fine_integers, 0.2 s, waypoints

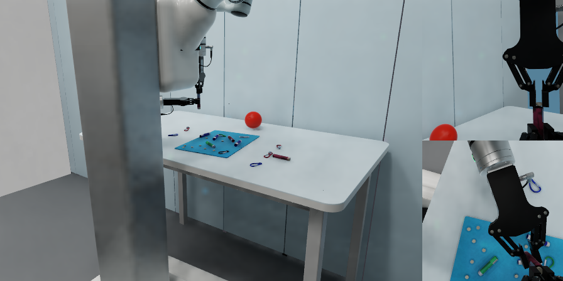R 267 72 215, 0 1 -100, 94 33 0, 8. L 263 81 172, 63 -78 0, -78 -63 0, 12. Camera -765 -737 390, 78 57 -28, 59 -81 -1
26685,7236,21484,-18158,-25577,-89,813,26310,8106,17215,16904,-8097,16838,1213

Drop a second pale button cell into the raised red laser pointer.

26693,7223,21472,-18156,-25588,-88,0,26297,8095,17221,16897,-8100,16839,0
